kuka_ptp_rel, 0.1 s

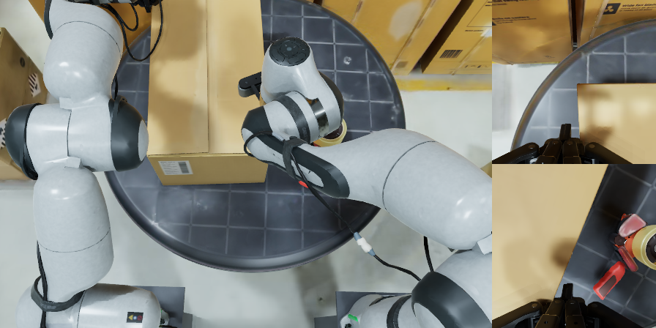R joints 12 -5 21 -132 3 126 6, 411 -36 208, -2 0 -100, 42 -91 -1, 0. L joints -3 40 4 -71 -3 122 1, 794 310 206, 20 -1 -98, 0 -100 1, 0. Camera -15 32 1179, 35 0 -94, 3 -100 1

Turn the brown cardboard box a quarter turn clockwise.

R: PTP_REL {A1 0.27, A2 0.08, A3 0.33, A4 0.10, A5 0.01, A6 -0.01, A7 0.60}
R: GRIP(0.1)
L: PTP_REL {A1 0.13, A2 0.14, A3 -0.03, A4 0.17, A5 -0.08, A6 0.15, A7 0.13}
L: GRIP(0.2)
